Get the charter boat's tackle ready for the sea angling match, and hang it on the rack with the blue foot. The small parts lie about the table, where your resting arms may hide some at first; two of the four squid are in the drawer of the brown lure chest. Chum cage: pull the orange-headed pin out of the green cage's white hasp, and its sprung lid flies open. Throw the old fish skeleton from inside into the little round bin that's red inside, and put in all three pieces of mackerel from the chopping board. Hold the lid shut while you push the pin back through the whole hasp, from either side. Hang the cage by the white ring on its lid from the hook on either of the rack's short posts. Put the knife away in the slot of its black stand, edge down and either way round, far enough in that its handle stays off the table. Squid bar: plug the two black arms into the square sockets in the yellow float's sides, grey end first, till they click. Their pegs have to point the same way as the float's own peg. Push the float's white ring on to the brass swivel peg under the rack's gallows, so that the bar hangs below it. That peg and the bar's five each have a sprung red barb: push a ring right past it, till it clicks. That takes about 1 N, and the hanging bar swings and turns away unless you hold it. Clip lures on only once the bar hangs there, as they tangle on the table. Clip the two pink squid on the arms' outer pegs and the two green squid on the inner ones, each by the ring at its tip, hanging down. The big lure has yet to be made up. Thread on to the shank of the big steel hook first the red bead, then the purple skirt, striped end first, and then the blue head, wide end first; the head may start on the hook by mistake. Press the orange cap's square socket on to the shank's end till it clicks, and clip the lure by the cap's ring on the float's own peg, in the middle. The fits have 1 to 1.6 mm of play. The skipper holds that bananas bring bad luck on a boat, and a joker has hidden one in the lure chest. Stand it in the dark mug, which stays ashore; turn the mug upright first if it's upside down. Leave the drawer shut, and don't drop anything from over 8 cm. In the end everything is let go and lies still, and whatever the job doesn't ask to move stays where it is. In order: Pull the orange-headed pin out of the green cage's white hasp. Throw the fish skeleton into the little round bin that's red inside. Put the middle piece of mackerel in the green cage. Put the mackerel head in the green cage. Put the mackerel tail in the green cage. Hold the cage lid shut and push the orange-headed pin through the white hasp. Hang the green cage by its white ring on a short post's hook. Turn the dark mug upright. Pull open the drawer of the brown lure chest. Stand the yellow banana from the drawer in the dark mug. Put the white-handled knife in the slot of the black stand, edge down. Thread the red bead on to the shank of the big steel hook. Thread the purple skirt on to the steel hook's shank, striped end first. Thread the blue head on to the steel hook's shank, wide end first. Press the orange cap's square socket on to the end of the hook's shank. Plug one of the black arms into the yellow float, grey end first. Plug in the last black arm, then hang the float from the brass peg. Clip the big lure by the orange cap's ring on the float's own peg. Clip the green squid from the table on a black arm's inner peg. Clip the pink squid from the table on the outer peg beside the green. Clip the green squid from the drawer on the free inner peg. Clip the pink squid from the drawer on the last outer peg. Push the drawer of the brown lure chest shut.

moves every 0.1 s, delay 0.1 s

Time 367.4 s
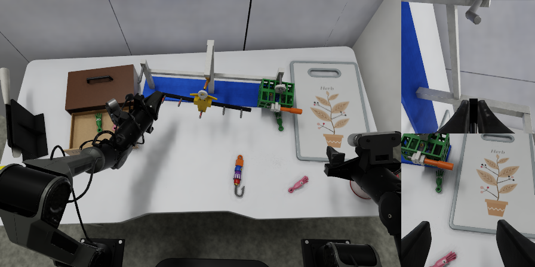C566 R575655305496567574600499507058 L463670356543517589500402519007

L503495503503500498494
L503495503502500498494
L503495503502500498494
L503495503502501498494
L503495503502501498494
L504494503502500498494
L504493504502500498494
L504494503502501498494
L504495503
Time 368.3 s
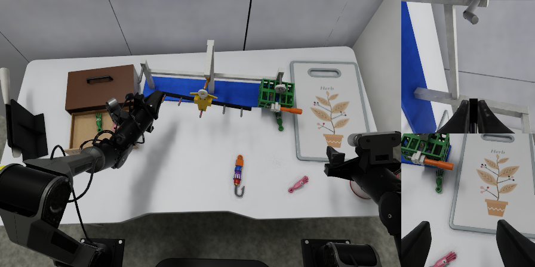C566 R575655305496567574600499507058 L463670357543516589500402518007

L503496502
L503495502
L503496502
L503496502
L503496502
L503496502
L503496502
L503496502
L503497501
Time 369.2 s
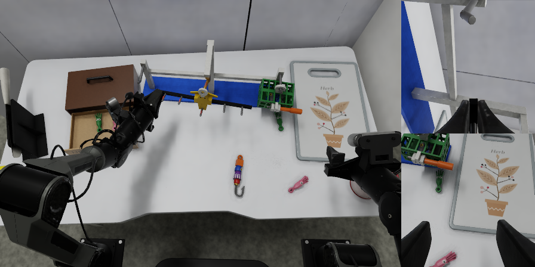C566 R575655305496567574600499507058 L463669357543516589499402518007

L502498500
L502499500
L502499500
L502499500
L502499500
L502499500
L502499500
L502498500
L502499500
L502499500
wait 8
L500501500
L501501501
L502502503
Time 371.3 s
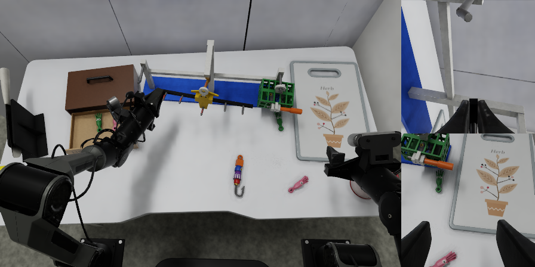C566 R575655305496567574600499507058 L464669357544514589498401517007

L502502504
L502501505501500500494
L502500506
L503499507
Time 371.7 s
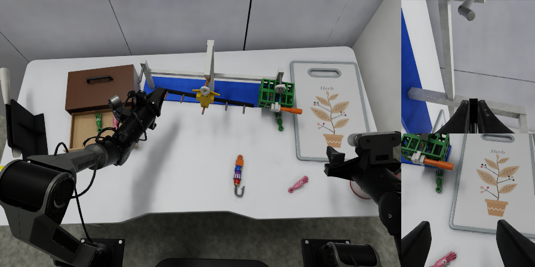C566 R575655305496567574600499507058 L465669359544514588498401517007

L502499508
L502500506
L500500504
L499500502
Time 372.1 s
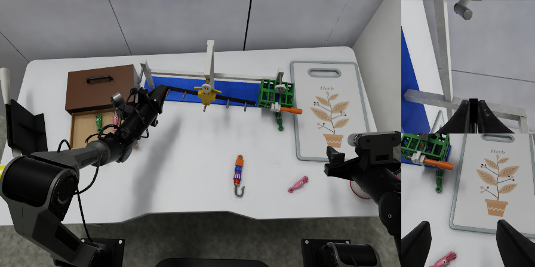C566 R575655305496567574600499507058 L466669361545513588498401516007

L498500501
L498500501
L498500501
L498500501
L498500501
L498500501
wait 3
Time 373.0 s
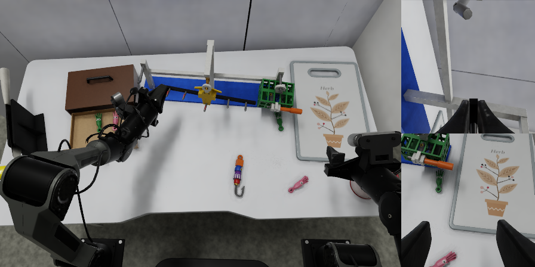C566 R575655305496567574600499507058 L466669361545513588498401516007

hold
L499500499499498500494
L498500497499496500494
L498499495498494501494
L498498493498492501494
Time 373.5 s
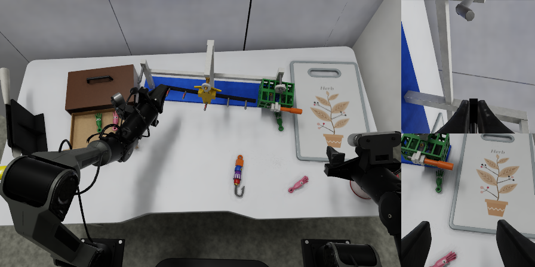C566 R575655305496567574600499507058 L466669361542515590497402517007

L498499494498492501494
L497499495499493501494
L498498500499495501494
L498498503500497500494
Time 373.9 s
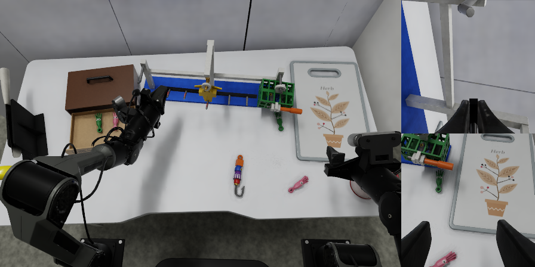C566 R575655305496567574600499507058 L466669360535517592497402519007

L499498506
L500498508
L500498508
L501499508
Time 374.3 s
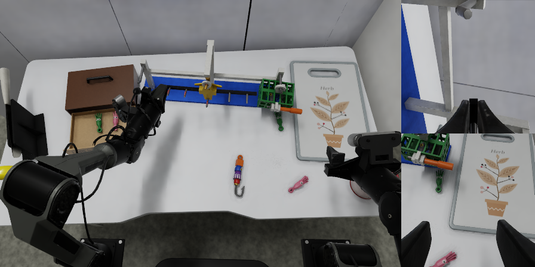C566 R575655305496567574600499507058 L466669361534517593498402519007

L501498509
L501498508
L500498505
L499499503
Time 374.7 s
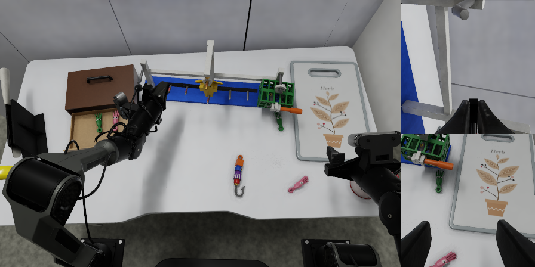C566 R575655305496567574600499507058 L467669363534517593498402519007

L499499503
L498499503
L498499503
L499499503
L499499503
L499499503
L499499503
L499499503
L500500500500500500494
hold
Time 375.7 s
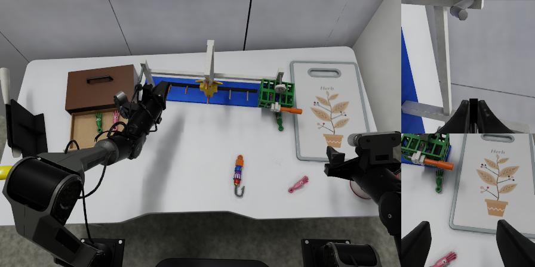C566 R575655305496567574600499507058 L467669363534517592498402519007

hold
hold
R491507501495500502472
R482513503490501504472
R470524506481501507485
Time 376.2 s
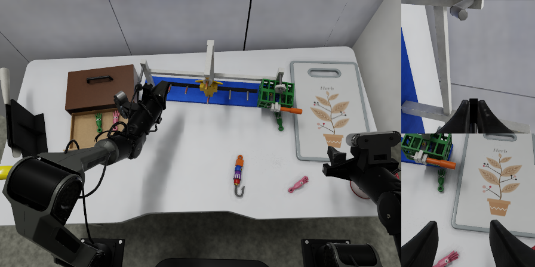C566 R572656305494569572600501508033 L467669364534517592498402519007

R464531508475502508500
R459535508472502509500
R457536508471502510500
R455535507470502510500
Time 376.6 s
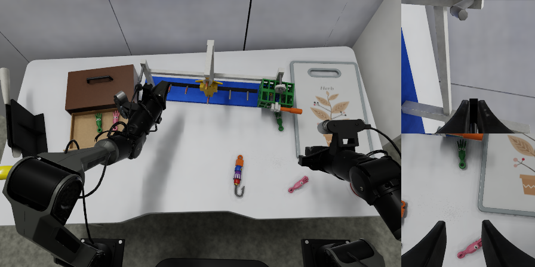C566 R559667309487586549599512505031 L467669364534517592498402519007

R452535506470502512500
R451536505469501512500
R451534505470501512500
R451533505470500511500
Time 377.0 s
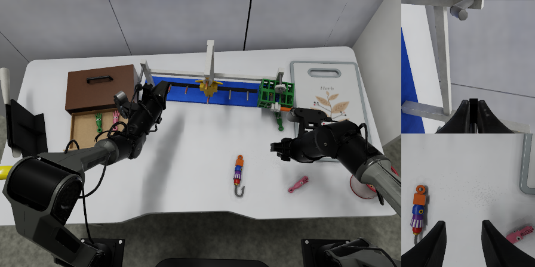C566 R544680313477596518597524495031 L467669364534517592498402519007

R451533504470499511500
R458528502473499510500
R464523500476499509500
R474515498483499507500
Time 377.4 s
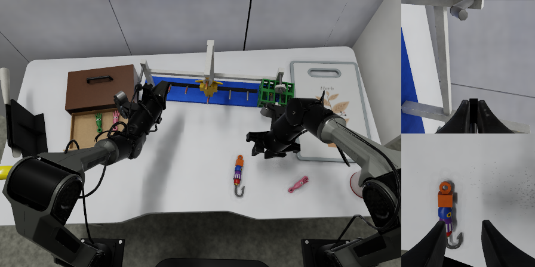C566 R531691316467594490594531485031 L467669364534517592498402519007

R480509498487499506500
R488503497492499504500
R493500496495498503500
R496498496497498502500
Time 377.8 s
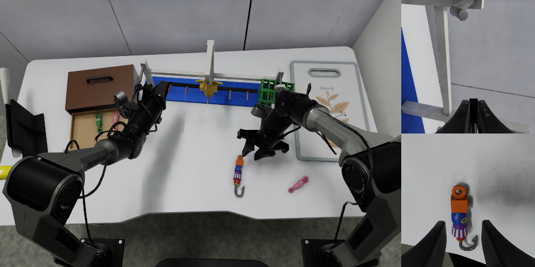C566 R527694317464591482593533482031 L467669364534517592498402519007

R496498496498498502500
R496498496498499502500
R497498496497499501500
R497498496497499501500
R497498496498499501500
R497498497
R497498496498499501500
R498498497
R498498497
R498498497
R498498497
R498498497
R498498497
